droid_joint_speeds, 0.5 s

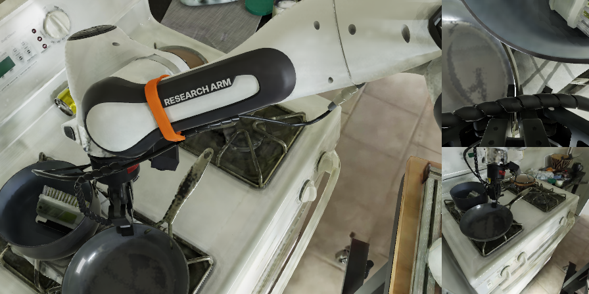R joints 6 32 7 -86 24 109 -25, 637 241 85, -19 42 -89, 41 -79 -46, 5. Camera 380 452 785, 20 -51 -84, -93 -36 0

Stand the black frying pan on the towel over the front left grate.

[0.00, 0.00, 0.00, -0.01, 0.00, 0.01, 0.00, 1.00]
